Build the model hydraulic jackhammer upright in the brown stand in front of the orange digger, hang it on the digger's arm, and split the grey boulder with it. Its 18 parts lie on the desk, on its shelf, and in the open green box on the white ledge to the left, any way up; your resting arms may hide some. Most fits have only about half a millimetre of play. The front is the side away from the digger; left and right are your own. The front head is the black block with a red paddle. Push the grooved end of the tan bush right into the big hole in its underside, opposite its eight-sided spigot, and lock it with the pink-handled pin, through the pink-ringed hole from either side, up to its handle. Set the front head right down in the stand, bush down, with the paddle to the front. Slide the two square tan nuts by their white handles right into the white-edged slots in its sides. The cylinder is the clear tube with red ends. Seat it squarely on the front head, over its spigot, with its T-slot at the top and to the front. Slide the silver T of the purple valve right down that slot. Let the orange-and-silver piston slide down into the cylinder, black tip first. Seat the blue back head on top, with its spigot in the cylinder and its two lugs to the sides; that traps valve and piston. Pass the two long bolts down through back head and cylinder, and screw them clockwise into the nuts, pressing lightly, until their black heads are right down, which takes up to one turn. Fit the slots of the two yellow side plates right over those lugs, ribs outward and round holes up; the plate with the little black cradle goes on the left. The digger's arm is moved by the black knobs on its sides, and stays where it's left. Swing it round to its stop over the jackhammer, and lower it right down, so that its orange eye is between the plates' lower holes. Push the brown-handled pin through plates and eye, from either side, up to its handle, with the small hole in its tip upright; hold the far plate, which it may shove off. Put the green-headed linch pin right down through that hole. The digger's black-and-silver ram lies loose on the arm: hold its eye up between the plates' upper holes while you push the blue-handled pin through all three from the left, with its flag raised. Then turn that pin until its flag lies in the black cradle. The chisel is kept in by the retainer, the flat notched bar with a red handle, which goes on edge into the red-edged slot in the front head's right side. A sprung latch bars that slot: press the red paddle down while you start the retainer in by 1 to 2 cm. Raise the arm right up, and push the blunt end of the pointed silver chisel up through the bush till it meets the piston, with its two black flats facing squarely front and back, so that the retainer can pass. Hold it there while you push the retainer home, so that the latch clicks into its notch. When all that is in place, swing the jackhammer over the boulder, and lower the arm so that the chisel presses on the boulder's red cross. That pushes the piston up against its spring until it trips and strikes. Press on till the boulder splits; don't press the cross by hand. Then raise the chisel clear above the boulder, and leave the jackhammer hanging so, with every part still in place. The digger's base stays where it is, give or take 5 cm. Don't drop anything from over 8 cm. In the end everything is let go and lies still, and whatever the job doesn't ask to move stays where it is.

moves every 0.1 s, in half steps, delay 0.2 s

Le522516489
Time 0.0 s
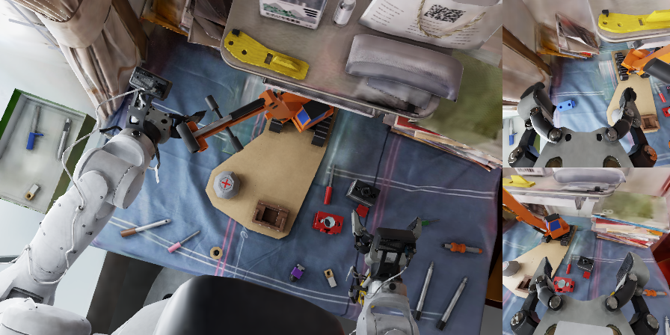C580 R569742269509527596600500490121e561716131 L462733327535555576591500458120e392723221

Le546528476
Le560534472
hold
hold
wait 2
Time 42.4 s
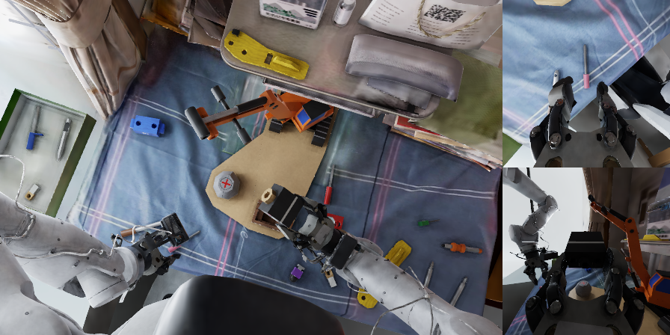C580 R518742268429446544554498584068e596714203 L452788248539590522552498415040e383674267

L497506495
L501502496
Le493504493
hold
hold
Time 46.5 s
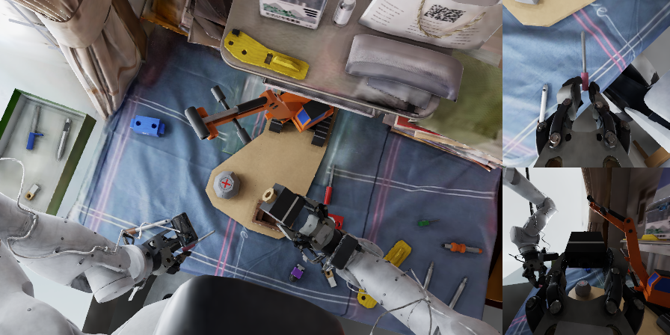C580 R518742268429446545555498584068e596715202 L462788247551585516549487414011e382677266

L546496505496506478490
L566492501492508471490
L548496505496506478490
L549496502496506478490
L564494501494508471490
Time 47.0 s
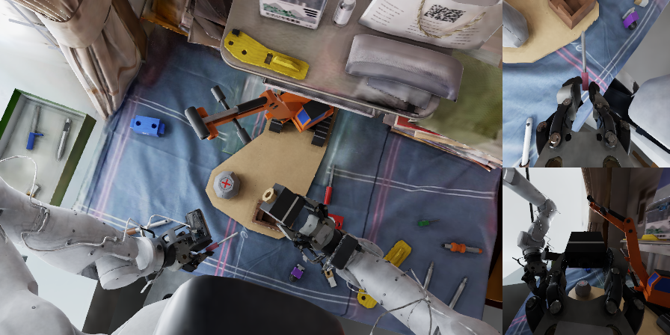C580 R518742268429446545555498584068e596715202 L477785247570571507538472412011e386681267

L549496502496506478490
L545498501496506478490
L563492498491508467490
L555488491489508464490
L538488484487506466490
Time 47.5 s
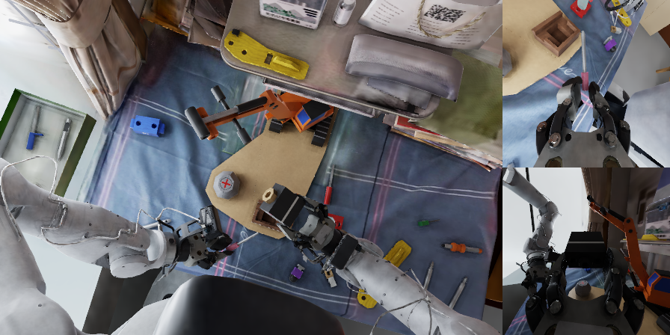C580 R518742268429446545555498584068e596715202 L490783247584554499525460412011e391687269

L515486474483504467490
L502482469481504467490
L489482464482502469490
L484480462480502469490
L483472467478502470490
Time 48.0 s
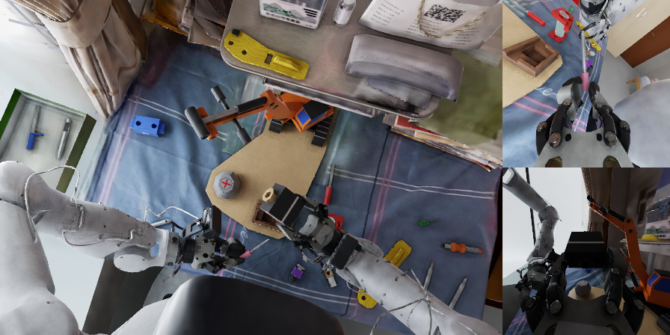C580 R518742268429446545555498584068e596715202 L496778242597523489505443418011e396696267

L485464475478502470490
L493436497473502477490
L501414516469502486490
L505414525470498502490
L506428517471496518490
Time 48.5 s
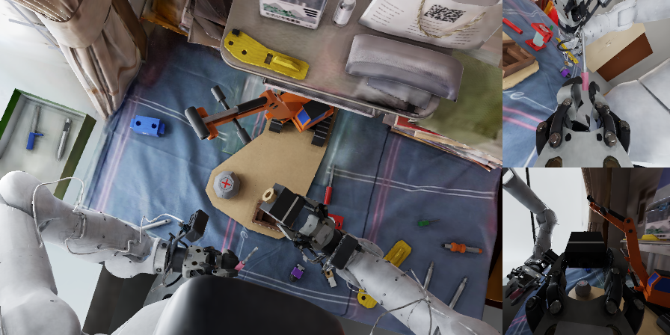C580 R518742268429446545555498584068e596715202 L493766237599496485487426433011e396699265

L506432509472496522490
L508432509472494522490
L506436509472494522490
L506436507472496522490
L506436509472496522490
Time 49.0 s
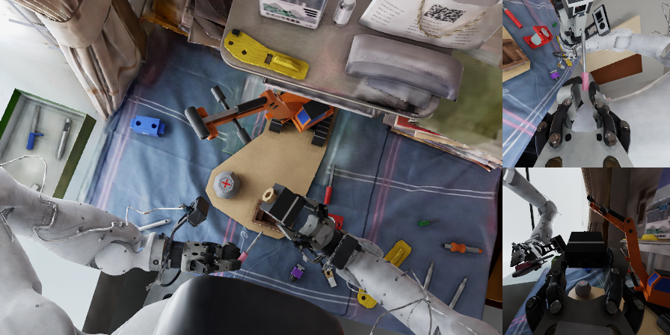C580 R518742268429446545555498584068e596715202 L495749241599510489504410456011e387682268

L508434509472494522490
L512446518479496517490e490438500
L517458525486498511490e504452507
L512482518495500507490
L505492505
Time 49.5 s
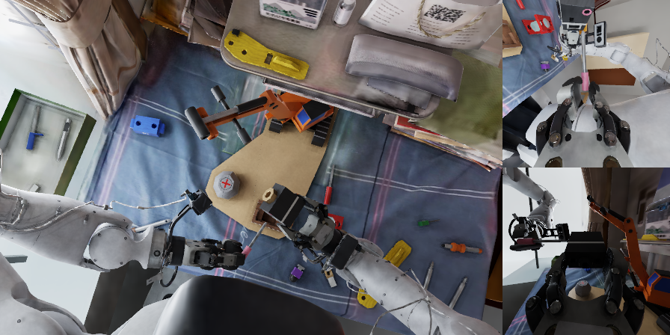C580 R518742268429446545555498584068e596715202 L497736245596526489523405480011e381666267

hold
hold
hold
L503500504502498500490
L504502509504496497490
L506502511
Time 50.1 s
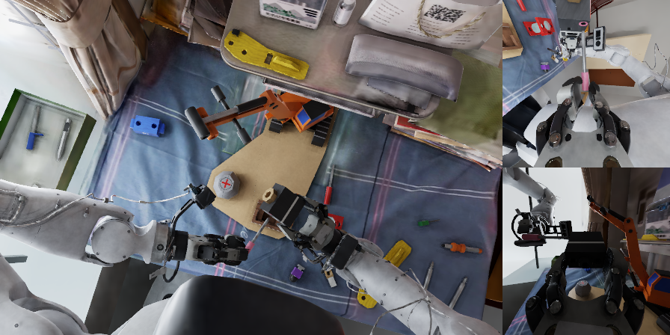C580 R518742268429446545555498584068e596715202 L498735246596527489525405481011e382664267

L506502509
L506500511
L507500513
L506500509
L504500507
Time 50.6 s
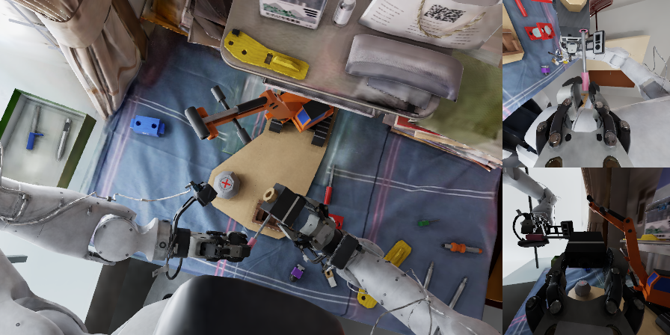C580 R519742268429446545555498584068e596715202 L500735248596526490524405480011e383664268

R498500498 L502500508
R498500498 L502498508
R498500498 L502498508
R498500498 L502498508
R498500498 L502498508
R498500498 L502500508
R497502496 L502500508
L501500506
R503500504
R505500503
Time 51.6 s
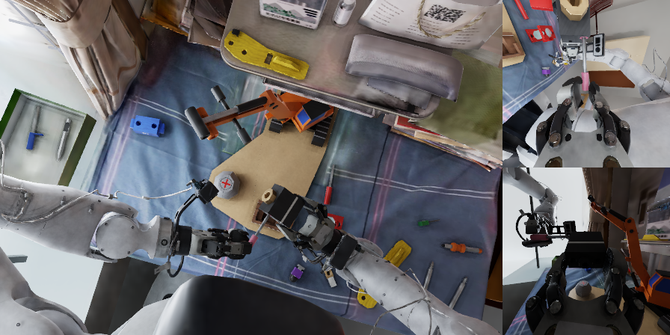C580 R518742268429446544554498584068e596715202 L500735249596526491524405480011e383664269

R505500503
R505500503 L506500509
R505500503 L509500516
R505500503 L509500516500498500490
R505502503 L509500514
R505502505 L509500514
L507500517
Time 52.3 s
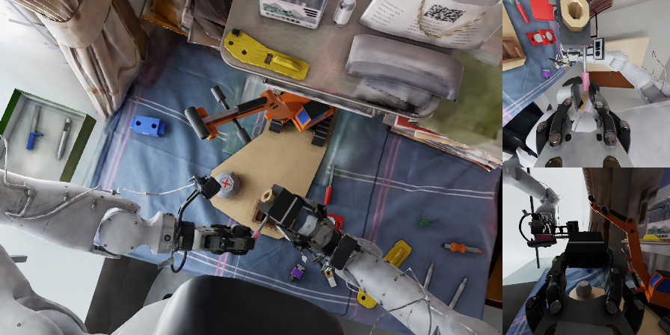C580 R518742268429446545554498584068e596715202 L502735252596526491524405480011e385664270

L507498517
L510498520
R497498496 L510498518
R495498495 L506498517
R493498493 L503496514
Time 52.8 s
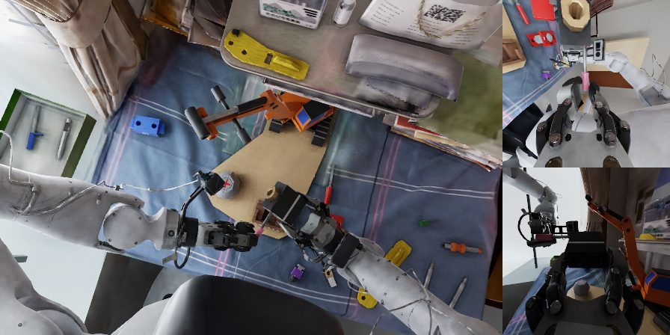C580 R519743269429446546556498583068e596715202 L503735253596527490524405481011e386664271

R491498494 L503496514
R491498494 L503498514
R491498494 L503498514
R493498493 L503496514
R493498493 L503498514
R491498494 L503498514
R490498492 L503498514
R490498492 L503498514
R493498493 L503498514
R493498493 L503498514
R490498492 L503498514
R490498492 L502498510
R491498494 L500498508502500500490
R493498493 L499500504
R493498493 L498500502502500498490
R491498494
R493500493 L499500504
R493500493 L499500506
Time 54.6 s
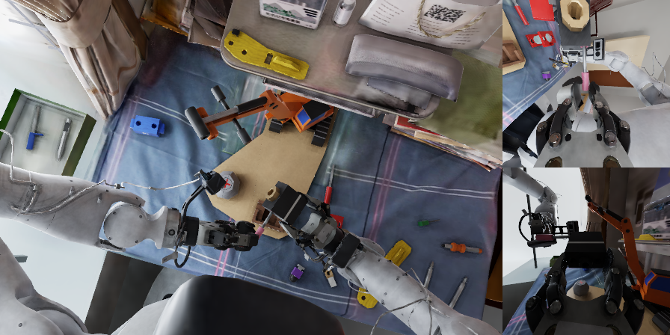C580 R520742269429446546556498583068e596715202 L503735253596526490524405480011e387664271

R493500493 L499500506
R493500495 L499500504
R493500495 L499502506
R493500495 L499502506
R493500495 L499502506
R493500495 L499502506
R493500495 L499502506
R493500495 L501502506
R493500495 L501502506
R493500495 L499500506
R493500493 L498500502
R493500493 L497502496500500500490
R493500495 L495502495
R495500495 L494502493502502500490
R495498497 L497502495
hold
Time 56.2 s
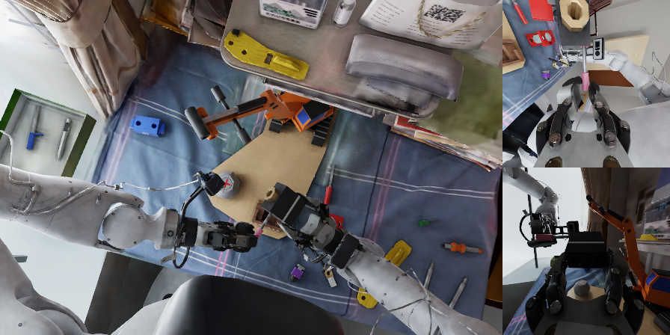C580 R519742268429446545555498584068e596715202 L503735253596526489523405479011e386664271

hold
hold
L497500496503498505490
L497502495509498513490
L500498498497500496490
L502498502483502477490
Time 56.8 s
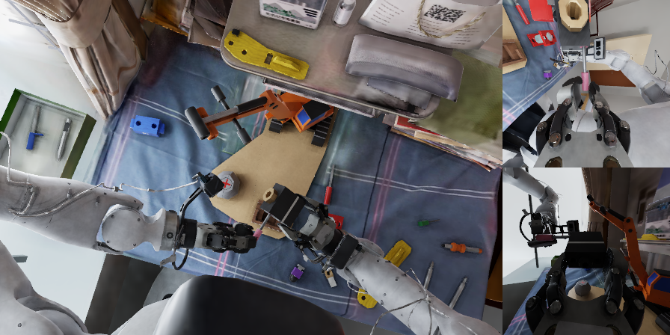C580 R518742268429446545555498584068e596715202 L502735252595528490526406477011e386664271

L503504505497500495490
L504508507515498522490
L504498507503500505490
R498496498 L504494509487500478490
L504502511497498495490
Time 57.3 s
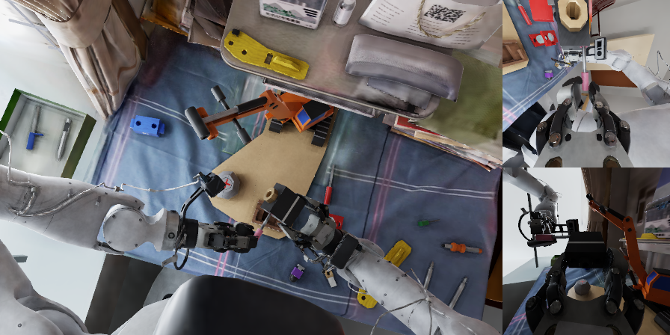C580 R519743268429446546555498583068e596715202 L503735253595528490525406478011e386663271

R496502499 L505506513515498522490
R495498497 L507498513511500512490
R493494495 L505494513496500493490
R491498494 L504498511494498491490
R491498494 L504502509
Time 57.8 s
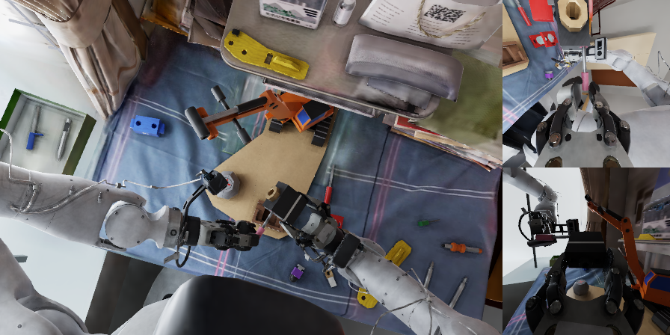C580 R520742269429446546556498583068e596715202 L504735253595528489525406478011e387663271

R490498492 L502500510
R490498492 L502500510
R490498492 L502500510
R490498492 L502500510
R490498492 L502500510
R490498492 L502500510
R490498492 L502500510
R490498492 L502500510
R490498492 L502500510
R490498492 L502500510
R490498492 L502500510
R490498492 L497498505
R490498492 L492498500500502500490
R491498494 L491498496498504502490
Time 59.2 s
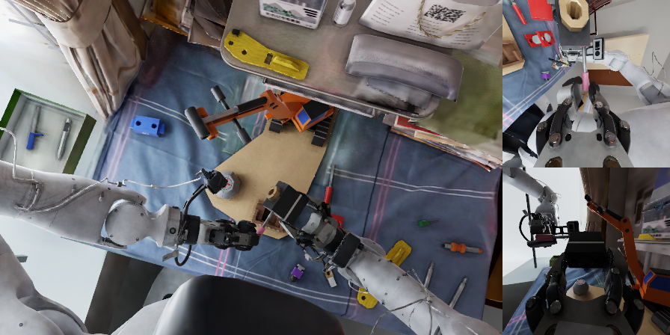C580 R520742269429446546556498583068e596715202 L504735254596525488523405480011e387664272

R493500495 L491498496
R497500496 L496498499
L501500504
L504500507
L506500509
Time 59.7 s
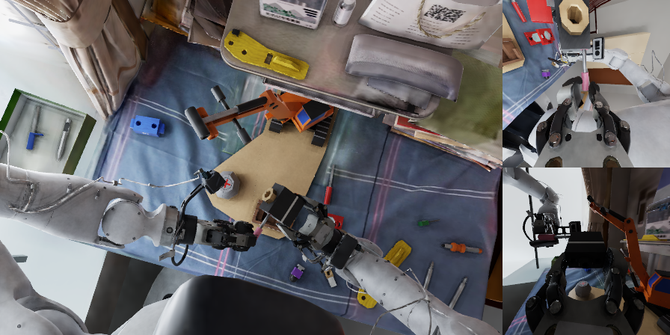C580 R518742268429446545554498584068e596715202 L502735253596526487523405480011e386663271

L506500511
L506500511
L506500511
L507500513
L504500511
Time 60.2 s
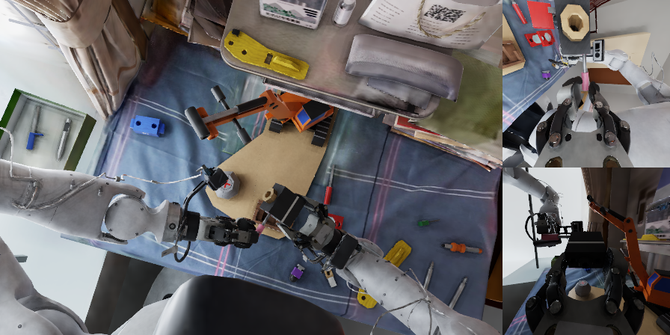C580 R518742268429446545555498584068e596715202 L504735255595526486523405480011e387663272

L504500507
L501498506
L501498506
L501498506
L501500506
L501500506
L501498506
L501498506
L501500506
L501500506
L501498506
L501498506
L504500511503500505490
L507500515506500509490
L509498516499500496490
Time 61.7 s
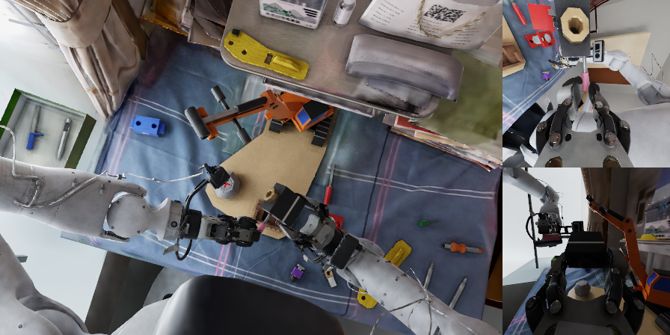C580 R519742268429446545555498584068e596715202 L504735255595527486524405480011e388663272

L510496518490498482490
R495500497 L508500521499498496490
R493502495 L509502523513496516490
R493498495 L511496524507496505490
R491496494 L511494524493496483490
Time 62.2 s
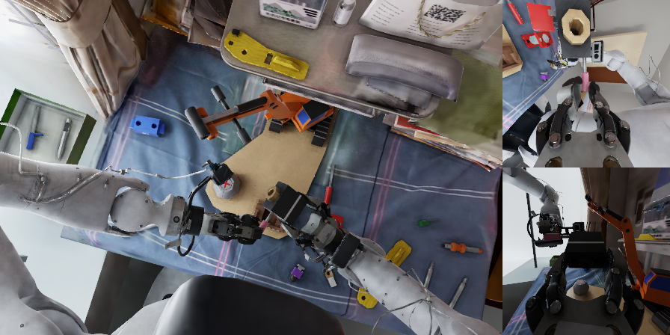C580 R520743269429447546556498583068e596715202 L506735257595526484523405481011e390663273

R488500492 L509498527499496496490
R486500491 L510500529511494516490
R485496489 L510494529507496503490
R483496487498494502490 L509492527493496483490
R481500487498494500490 L507498527498494490490
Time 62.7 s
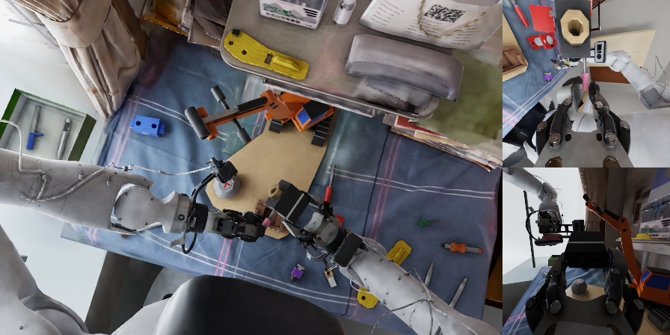C580 R521743270430447547557498582068e596715202 L507735258594529483525405480011e391662274

R481500487 L507500527507494505490
R481498486500494502490 L507496525507494505490
R479496486500494502490 L507494525504494501490
R479496486500494502490 L505496524504494499490
R478496484500494502490 L505496524504494499490
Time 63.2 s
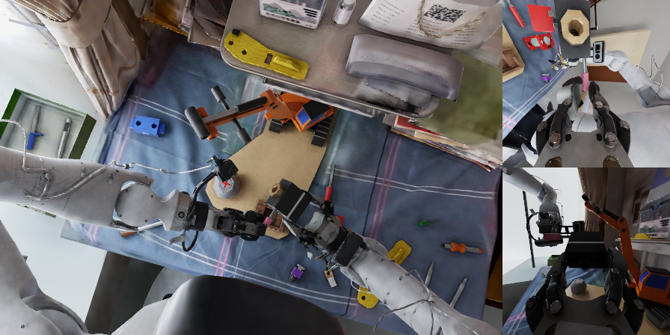C580 R522743270430447548557498582068e596715202 L507735258595526482523404481011e392663275

R478496484500494502490 L505496524504494499490
R479496486500494502490 L505496524504494499490
R479498486500492502490 L505496524504494499490
R478498484500492502490 L505496524504494499490
R478498484500494502490 L505496524504494499490
R478498484500494502490 L505496524502494500490
R478498484500494502490 L505496524502494500490
R478498484500494502490 L505496524504494499490
R478498484500492502490 L505496524504494499490
R479498486500492502490 L499496515504494499507
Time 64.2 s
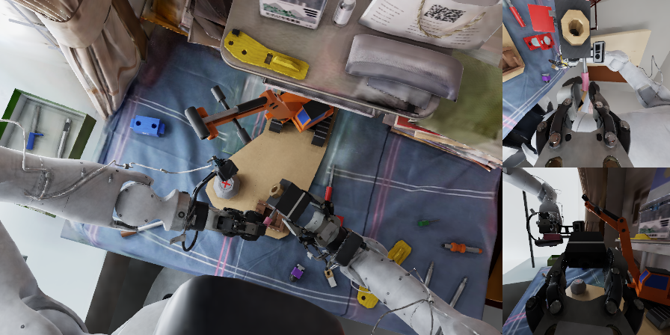C580 R522743270430447548557498582068e596715202 L507735258595526482523405481011e391662274

R479498486500494502490 L493496506504494499500
R481498486498494502490 L490498502502494500500
R485500487 L492498500
R488500492 L492500500
R493500493 L491500498
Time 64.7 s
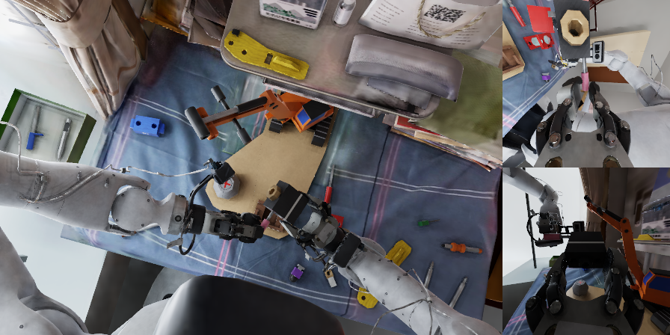C580 R520742269430446546556498583068e596715202 L506735257595526484523405480011e390662273

R495500495 L493502495
L493502493
L493502493
L493502497
R503502504 L496504501
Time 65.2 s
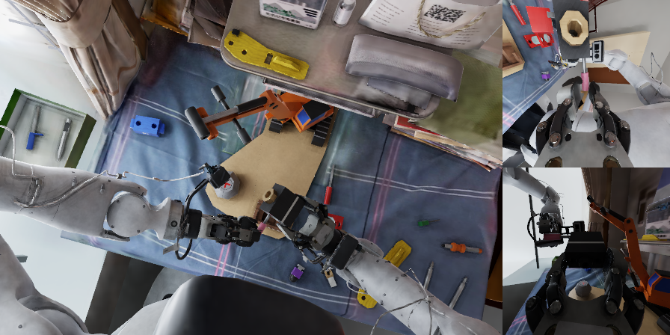C580 R518742268429446545554498584068e596715202 L504734255595526485523405480011e388662272

R505502503 L498504500
R505502503
R505502503
R505502503
R505502503
R505502503
R503500504
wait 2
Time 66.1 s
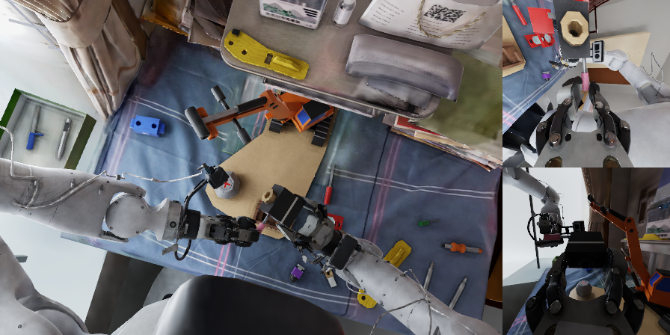C580 R518742268429446545554499584068e596715202 L504735255596526486523405480011e388663272

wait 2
L500502502504502497500
L501504504505504497500
L501502506502504500500
L501498506498504502500
L504496507496502503500
L506496507496498503500
L507496507498494502500
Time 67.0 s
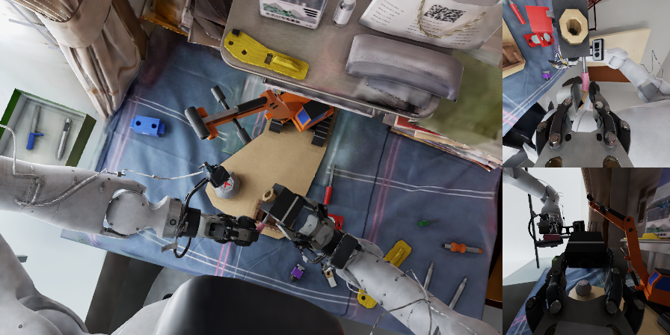C580 R518742268429446546554499584068e596715202 L504735256595526483522405480011e388663272

L507496507500492500500
L507498507504494497500
R497500496 L506500507505496497500
R495500497 L504502507505498497500
R495500497 L504502507507500496500
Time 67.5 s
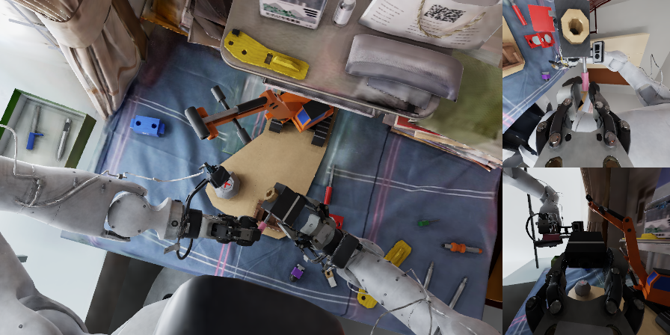C580 R519742269429446546555499584068e596715202 L505735256596526486523405481011e388663273

R495500497 L502502510504504499500
R495498497 L500500510502506500500
R493498497 L500498512500506502500
R493498497 L502498512499502504500
R493498497 L504496509498498502500
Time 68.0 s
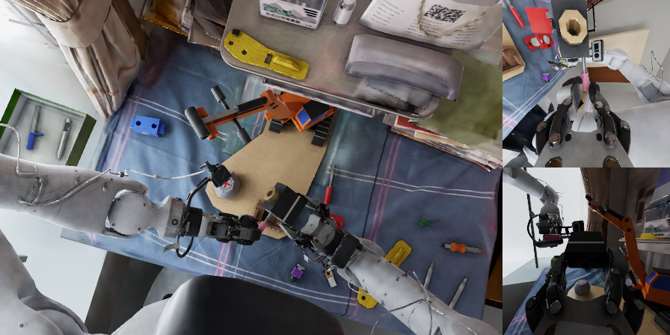C580 R519743269429447546555499583068e596715202 L505735256596524484521405478011e389663273

R493498495 L504498507500494500500
R493498495 L504498507502494500500
R493500495 L504498507
R493500495 L502498508
R493500495 L502498508
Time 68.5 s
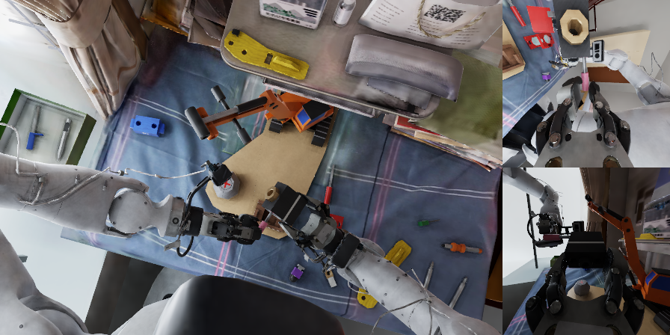C580 R519742269429446546555499583068e596715202 L505735256595525484522405480011e389663273

R493500495 L502498508
R493500495 L502500508
R493500495 L502500508
R493500495 L502500508
R493500495 L502500508
R493500495 L502500508
R493500495 L502498508
R493500495 L502498508
R493500495 L502500508
R493500495 L498500502502498500490
R493500495 L496500499
R495500495 L493500495
R497500496 L495500497
hold
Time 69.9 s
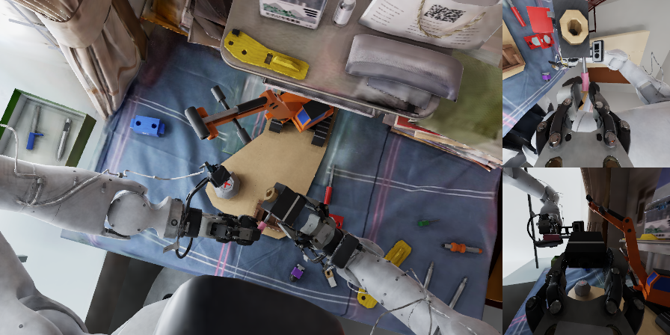C580 R519742268429446545555499584068e596715202 L504735256596525485522405479011e389663273

hold
L500500502500500502514
L500500502500500502510
L500500502500500500507
R503502504
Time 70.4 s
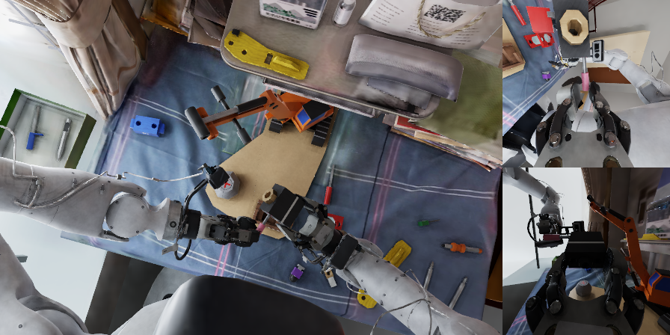C580 R518742268429446545554499584068e596715202 L504735255596526485522405479016e388663272

R503502504
R502502502
R502502502 L502498500500500500510
R502502502 L500498500500500500510
R502502502 L500498500500500500507
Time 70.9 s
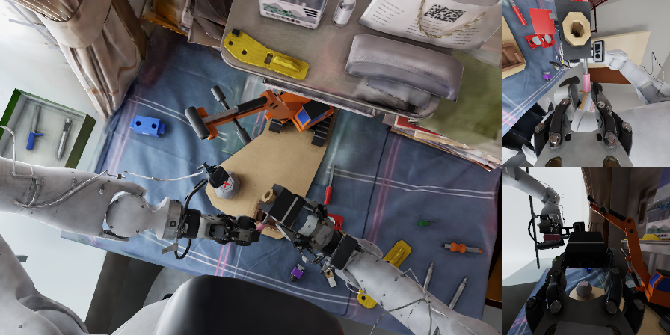C580 R518742268429446545554499584068e596715202 L504735256596526485522405479021e388663272

R502502502
R502502502
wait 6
L472492504
L442486508
L445486511
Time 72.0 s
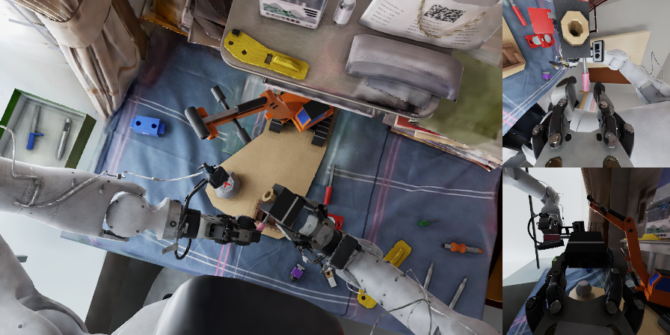C580 R518742268429446545554499584068e596715202 L503734255595526485522405479029e387662271

L456502513514500499500
Re499508484 L460518512528504498500
Re496510480 L468532515535504499496
L478540515535504499500
R496500503485504495490 L484542509535506499493
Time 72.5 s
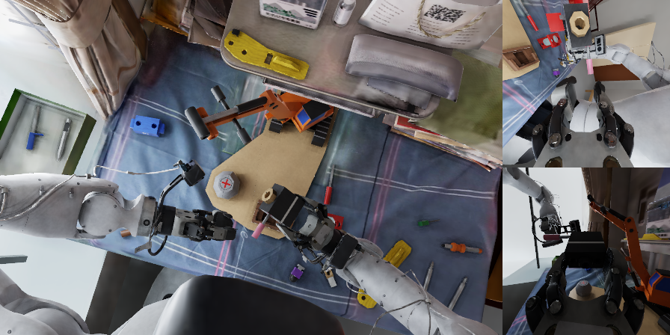C580 R518742268429446545554499584068e596715200 L491735258595527486521408466029e377660263

R491502506470506492490 L486542509535506501495
R492494502466506493490 L486542509535506501493
R490492502466506493490 L486540509535506499495
R490492502466506493490 L486542509535506499493
R488492502466506493490 L485542507535506499500
